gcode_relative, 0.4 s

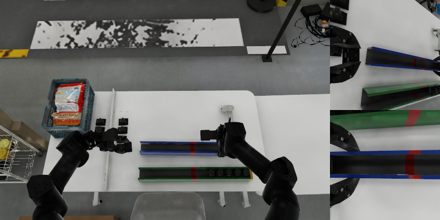R 487 -281 39, 0 0 -100, 100 -6 0, 62. L 505 203 85, 11 -60 -79, -99 -10 -6, 32. Camera 70 6 1362, 45 0 -90, -4 -100 -1

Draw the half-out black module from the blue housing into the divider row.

T1 G91 G1 X-0.2 Y-0.5 Z-0.5 A0.0 B0.0 C0.0 S21.5
T2 G91 G1 X-9.3 Y15.0 Z2.8 A-0.3 B1.0 C16.3 S0.0
